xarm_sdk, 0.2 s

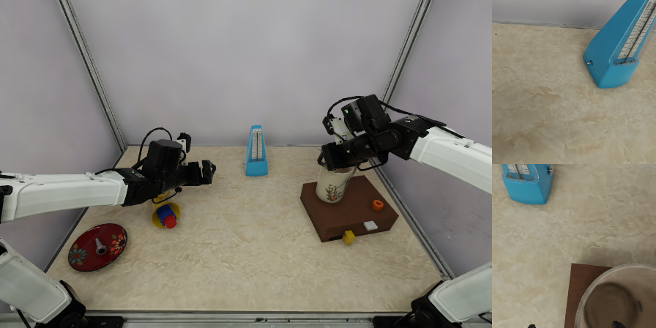R 352 -227 241, 63 22 -75, 31 -95 -2, 44. L 383 153 179, 81 -34 -47, -24 -93 27, 94. Camera -170 7 659, 77 0 -64, 0 -100 0
right.set_servo_cartesian([352.3, -226.7, 241.0, -178.6, -41.7, 17.4])
right.set_gripper_position(399)
left.set_servo_cartesian([382.8, 152.8, 178.8, 150.3, -57.0, 11.3])
left.set_gripper_position(844)

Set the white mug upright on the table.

right.set_servo_cartesian([362.3, -224.6, 221.1, -177.7, -42.4, 16.2])
right.set_gripper_position(391)
left.set_servo_cartesian([382.8, 152.8, 178.9, 150.3, -57.0, 11.3])
